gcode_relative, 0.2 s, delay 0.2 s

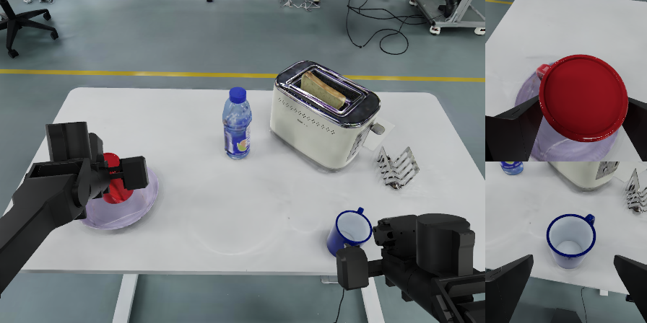R 210 -218 130, 71 11 -70, 17 -99 1, 85. L 362 307 131, 68 13 -72, 19 -98 0, 64. Camera -25 28 669, 62 -1 -78, 0 -100 2

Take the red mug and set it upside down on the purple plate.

T1 G91 G1 X11.1 Y3.3 Z-16.9 A0.4 B0.1 C-0.4 S86.0
T2 G91 G1 X15.5 Y2.7 Z-10.3 A0.0 B0.0 C0.0 S57.5
